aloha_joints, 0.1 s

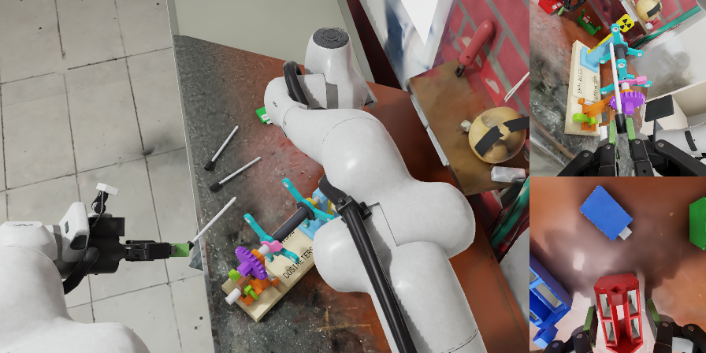R joints 11 60 -20 -68 21 124 68, 757 -261 15, -1 0 -100, -98 -21 1, 60. L joints -10 13 22 -131 -69 97 86, 475 94 205, -4 -92 -39, -50 -32 81, 13. Camera 2 62 1208, 50 -13 -86, -25 -97 0
[-0.171, 0.229, 0.378, -2.289, -1.201, 1.693, 1.498, 0.15, 0.186, 1.048, -0.348, -1.178, 0.358, 2.161, 1.187, 0.69]

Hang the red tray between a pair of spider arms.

[-0.171, 0.229, 0.378, -2.289, -1.201, 1.693, 1.498, 0.00, 0.183, 1.044, -0.346, -1.180, 0.363, 2.163, 1.183, 0.24]
